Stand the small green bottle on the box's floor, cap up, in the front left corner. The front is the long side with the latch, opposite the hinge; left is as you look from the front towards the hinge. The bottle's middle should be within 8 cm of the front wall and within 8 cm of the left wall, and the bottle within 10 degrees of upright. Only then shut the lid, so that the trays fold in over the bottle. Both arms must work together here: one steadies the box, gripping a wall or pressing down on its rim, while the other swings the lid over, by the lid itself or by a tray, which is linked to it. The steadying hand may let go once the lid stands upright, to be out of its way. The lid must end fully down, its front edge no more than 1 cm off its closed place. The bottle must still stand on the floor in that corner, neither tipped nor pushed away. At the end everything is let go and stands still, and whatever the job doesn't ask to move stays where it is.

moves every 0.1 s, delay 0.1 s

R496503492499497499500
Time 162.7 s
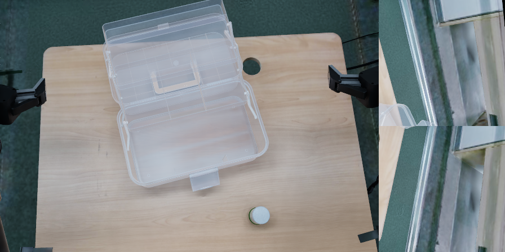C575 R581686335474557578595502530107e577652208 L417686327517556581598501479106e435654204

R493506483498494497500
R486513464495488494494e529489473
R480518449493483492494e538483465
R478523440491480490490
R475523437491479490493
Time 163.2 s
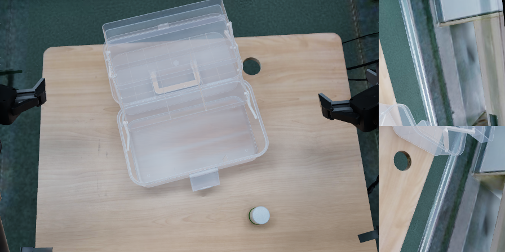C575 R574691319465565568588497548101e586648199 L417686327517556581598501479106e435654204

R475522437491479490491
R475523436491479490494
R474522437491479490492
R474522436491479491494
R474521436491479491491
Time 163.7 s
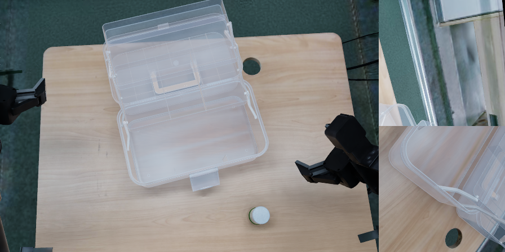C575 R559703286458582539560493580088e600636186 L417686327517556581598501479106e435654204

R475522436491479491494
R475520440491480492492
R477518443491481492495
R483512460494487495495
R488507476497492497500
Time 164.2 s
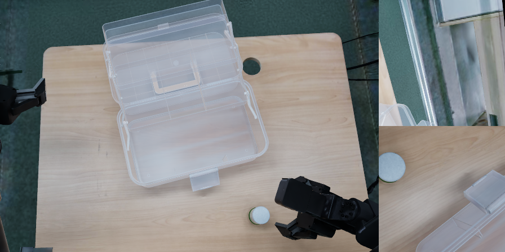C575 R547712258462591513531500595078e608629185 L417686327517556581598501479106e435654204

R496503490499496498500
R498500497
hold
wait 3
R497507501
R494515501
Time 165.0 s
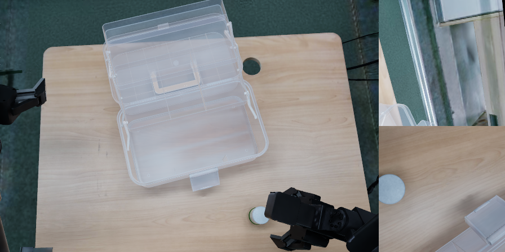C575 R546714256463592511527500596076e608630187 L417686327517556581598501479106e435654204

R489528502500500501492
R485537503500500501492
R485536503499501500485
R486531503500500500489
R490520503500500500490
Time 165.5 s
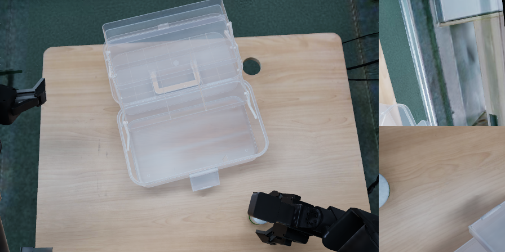C575 R540728257463592510527500596064e602636189 L417686327517556581598501479106e435654204

R494512501500500500495
R497505502500500500465
R499502500500500500467
R499500500500500500477
R499500499500500501486
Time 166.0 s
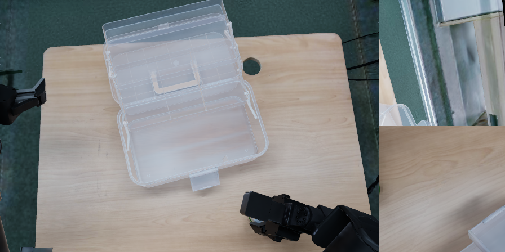C575 R538733258463592510527500596039e599639191 L417686327517556581598501479106e435654204

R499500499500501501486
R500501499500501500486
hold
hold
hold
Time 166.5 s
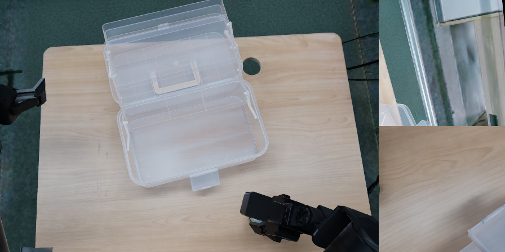C575 R538733258463592511527500596039e600639191 L417686327517556581598501479106e435654204

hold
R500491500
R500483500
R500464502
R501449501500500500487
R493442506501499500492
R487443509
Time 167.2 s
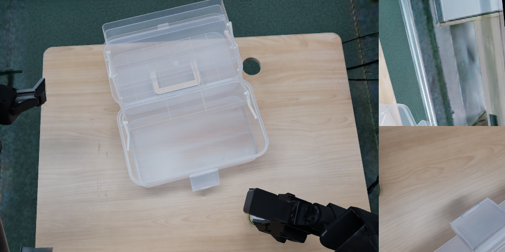C575 R538714258463593510528501596025e603636190 L417686327517556581598501479106e435654204

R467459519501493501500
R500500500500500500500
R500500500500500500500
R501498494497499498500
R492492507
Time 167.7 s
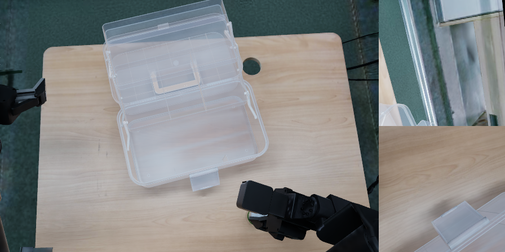C575 R533706259463593507525503597024e604637194 L417686327517556581598501479106e435654204

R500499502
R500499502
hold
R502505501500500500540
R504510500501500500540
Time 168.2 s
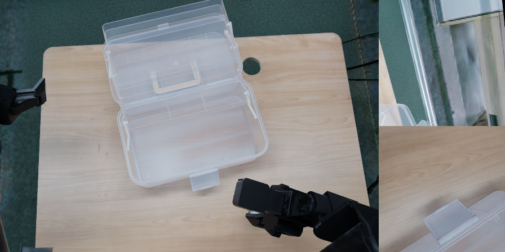C575 R532706260463592507524502597030e604638195 L417686327517556581598501479106e435654204

R510523497501501500532
R513534495501502501514
R514540494
R511541494500502499500
R506538497500502499492
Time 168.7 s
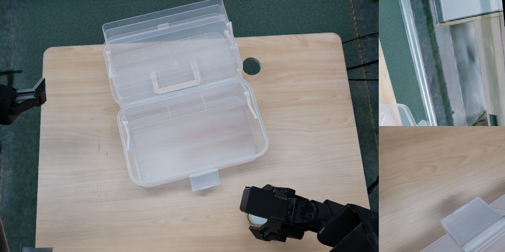C575 R536720259462592511526499597067e603637191 L417686327517556581598501479106e435654204

R501535498499501500492
R499523500499500500491
R500513501500500500495
R499505501500500500465
R500502500500500500467
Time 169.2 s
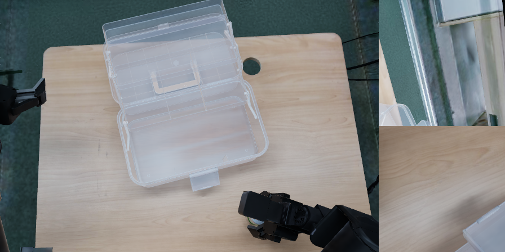C575 R537732258463592511527500596052e599639192 L417686327517556581598501479106e435654204

R500500501500500500477
R500500501500500500487
R500500501500500500487
R500500501500500500487
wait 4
R500492500
R500483499
R501464500
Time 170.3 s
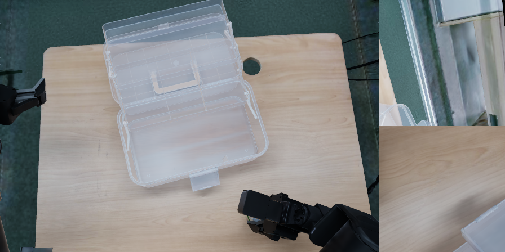C575 R537729259462592511527500596038e600639192 L417686327517556581598501479106e435654204

R501450499
R493443504
R486443506
R467459517501493501490
R453476526501488501490
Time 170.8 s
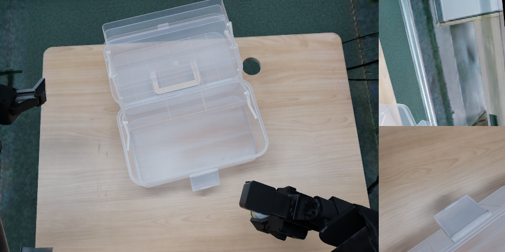C575 R532705261463592508524501597038e601639198 L417686327517556581598501479106e435654204

R446489532502487501490
R444495533502488501490
R445498532502489500490
R446498532502489500490
R446499532501488500490
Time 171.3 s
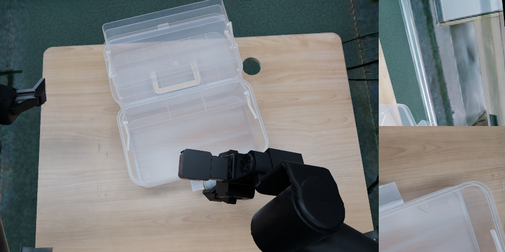C575 R505703276461592501503501600038e586648224 L417686327517556581598501479106e435654204

R446500532501488500490
R450504530501486500490
R454507527501484500490
R470508520501487500490
R482506513501491500490
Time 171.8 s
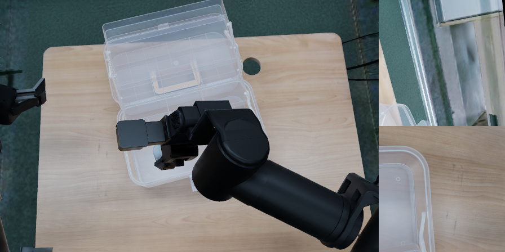C575 R481705290461592492478500598038e569648243 L417686327517556581598501479106e435654204

R494505506500496499490
R497501502e500496508
Re502497505
R502500502
R502500501
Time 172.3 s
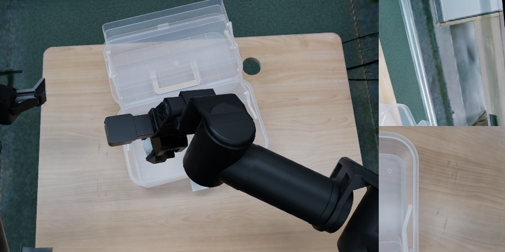C575 R479706291462592490475500597038e566646248 L417686327517556581598501479106e435654204

hold
hold
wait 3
R497507499
R495514498
R490527494
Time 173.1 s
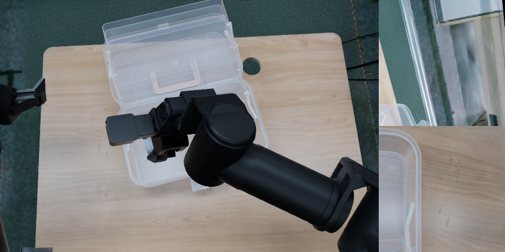C575 R479708292462592491475499597038e565647248 L417686327517556581598501479106e435654204

R486537491
R490543491
R495544494e488499502
R500534496e493497505
R501522500
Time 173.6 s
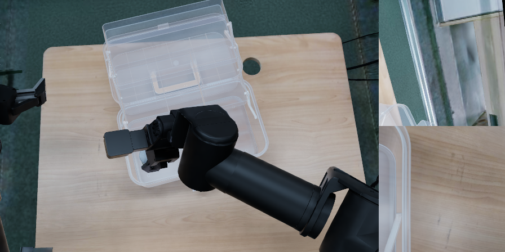C575 R475726290462592490475500597038e559647246 L417686327517556581598501479106e435654204

R498511500
R499507499
R498503500500500500514
R498501500500500500513e500498504
R498499500500500501510e501498504
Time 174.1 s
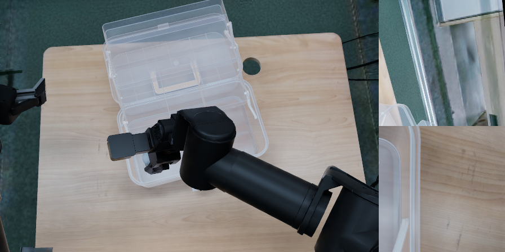C575 R475732290462592490475500597043e558647247 L417686327517556581598501479106e435654204

hold
hold
hold
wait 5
R500492500
R500483500
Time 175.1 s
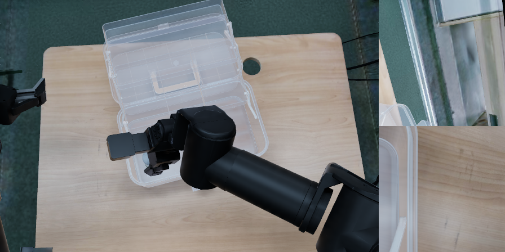C575 R475731290462592490475500597049e559646248 L417686327517556581598501479106e434654203

R503465501 L507502494499503501500e485496489
R506451502 L513504489499506502500e480494482
R515446510 L527511475497512505486
R525449515501500502500e536488516 L541515466496517506486
R537460526501501507500e546487510 L548518459496520507479
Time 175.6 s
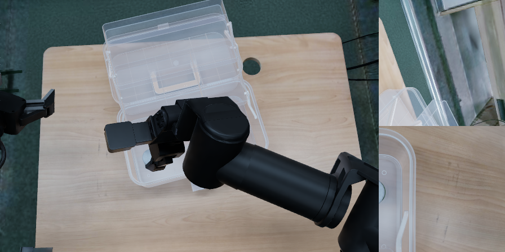C575 R481708291461591489475501597049e570644250 L427689319526560576593506464095e427651195

R544469533500501511500 L548518458496520507487e477483467
R550477537499502512500 L549519457495520507482e476482472
R548478536498502512500 L549518457495521507488
R546481540498503511495 L551518456495521507482
R544482544498503512495 L550517457496521507487
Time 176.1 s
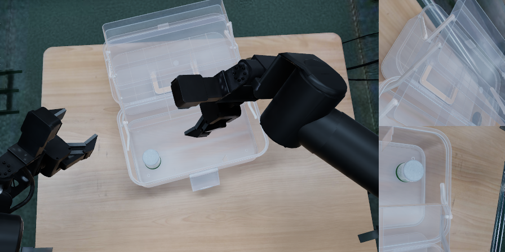C575 R502694308441580488476497597048e589638252 L450697297541569559573514433070e418644183

R539486549499502508500 L550516457496521506481
R536488555500502504500 L549517456495521506487
R525489555 L547515459496520506483
R519491553 L544514462496519506489
R510493539 L532510474497513504491
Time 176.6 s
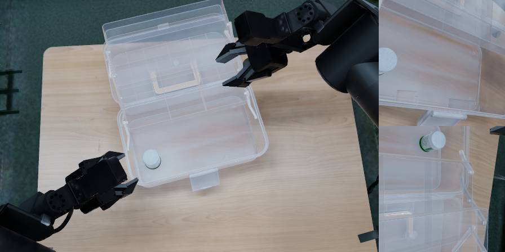C575 R518689329434574487477496597045e591632259 L470705278550577540545516412047e411639181

R505496526 L521505485499508502495
R501499511 L509502493499504501500
R500500504 L502500498
hold
hold
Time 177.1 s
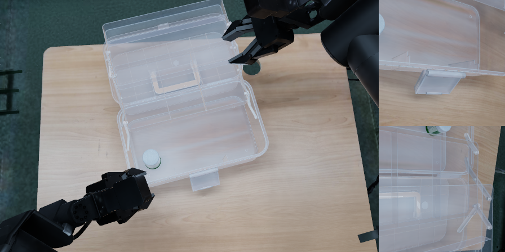C575 R520687338434574488478496597045e585628266 L478707272551579533536515408040e411640182

hold
R497506499 L503506502
R493512498 L507513503500499500500
R489520497500500500489 L512520505500498500494
R487524496500500500489 L514524506500498500494
R486524495499500500487 L514524507500499500490
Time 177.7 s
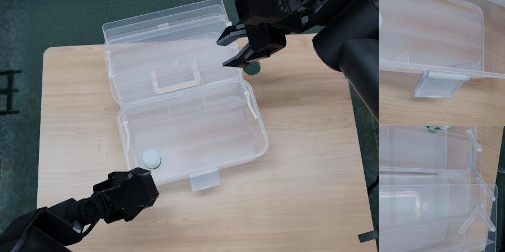C575 R517693338434574489478495597039e582629267 L480713273550580534537515408037e413642184

R487521496499500500492 L512523507500500500492
R490515498500500500493 L509517506501500499493
R494510499 L506511504
R497505500500501500472 L504505502500500500471
R499502500500501500473 L503501501500501500472
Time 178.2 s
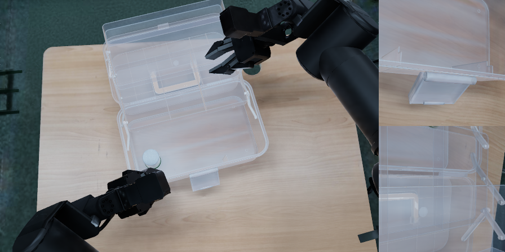C575 R512701337434574488478496597022e575630268 L484722276550579534538516409021e418646187

R500501500500500500484 L502500500500500500484
L500501501500500500492
L500501501500500500492
L500501501500500500492
hold
